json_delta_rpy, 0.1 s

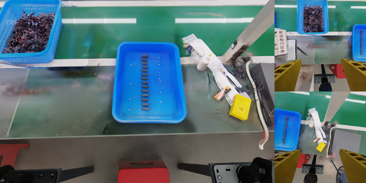R 278 -383 309, 47 0 -88, 10 -99 5, 93. L 274 392 318, 50 -1 -87, 1 -100 2, 93. Camera 62 0 547, 41 -2 -91, -3 -100 1

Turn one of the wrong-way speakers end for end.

{"right": {"position": {"x": -0.7, "y": 9.9, "z": -2.5}, "rotation": {"roll": -1.0, "pitch": 0.5, "yaw": 3.9}, "grip": 0.95}}
